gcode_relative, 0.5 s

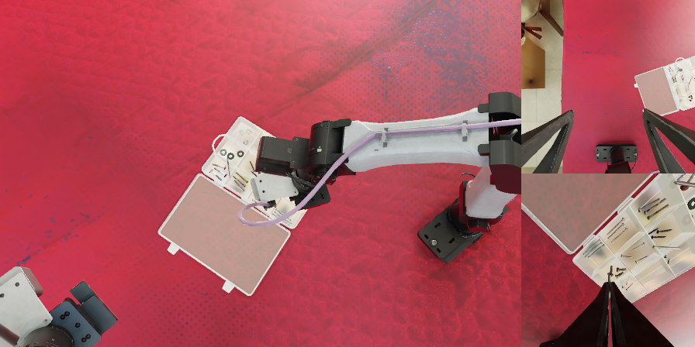R 247 -64 79, 5 10 -99, 92 -38 1, 2. L 277 353 299, 44 -1 -90, 1 -100 2, 90. Camera 125 126 923, 23 -18 -96, -62 -79 0

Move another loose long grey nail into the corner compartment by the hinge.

T1 G91 G1 X-11.4 Y20.8 Z-24.9 A-3.7 B3.3 C-38.3 S0.0
